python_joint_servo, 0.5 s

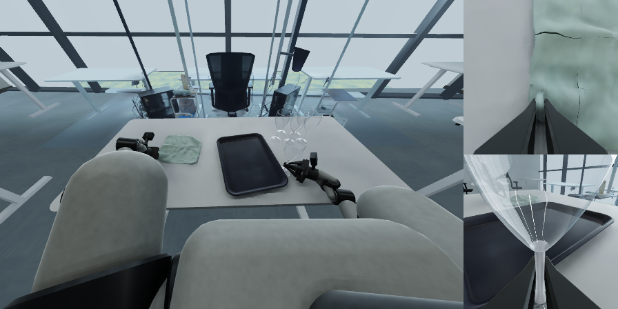R joints 24 36 16 -107 32 -9 -71, 467 -212 54, 47 88 -3, 88 -47 0, 9. L joints -11 40 11 -85 20 56 -25, 572 478 13, 57 1 -82, 1 -100 -1, 9. Torso joints 593. Base. Camera 65 59 547, 69 -1 -72, -1 -100 0
right.servo_j([0.418, 0.626, 0.287, -1.865, 0.552, -0.165, -1.246])
right.gripper.move(0.009)
left.servo_j([-0.187, 0.699, 0.197, -1.484, 0.344, 0.971, -0.441])
left.gripper.move(0.009)
torso.move(0.593)
base.move(0.000, 0.000, 0.000)

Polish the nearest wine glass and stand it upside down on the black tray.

right.servo_j([0.398, 0.657, 0.352, -1.855, 0.599, -0.125, -1.277])
right.gripper.move(0.000)
left.servo_j([-0.166, 0.742, 0.215, -1.622, 0.388, 1.135, -0.441])
left.gripper.move(0.000)
